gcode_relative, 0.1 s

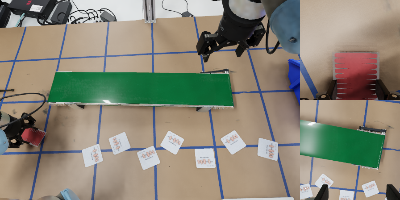R 495 -202 360, 6 -1 -100, 12 -99 2, 87. L 383 525 21, 0 0 -100, 93 -37 0, 59. Camera 173 -22 811, 41 4 -91, -2 -100 -5

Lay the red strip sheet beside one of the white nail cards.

T2 G91 G1 X-0.3 Y0.0 Z1.7 A0.0 B0.0 C0.0 S50.1
